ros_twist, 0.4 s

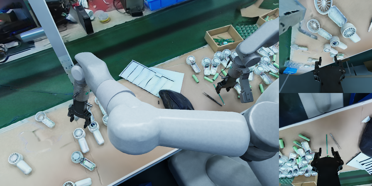R 262 -57 50, 0 0 -100, 23 97 0, 44. L 408 608 110, -20 39 -90, -79 -60 -8, 57. Camera -8 545 903, 45 -24 -86, -48 -88 0

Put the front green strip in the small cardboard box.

right_twist: {linear: {x: 0.004, y: 0.001, z: -0.011}, angular: {x: 0.00, y: 0.00, z: 0.02}}
right_gripper: {position: 0.016}
left_twist: {linear: {x: 0.000, y: 0.000, z: 0.000}, angular: {x: 0.00, y: 0.00, z: 0.00}}
left_gripper: {position: 0.058}
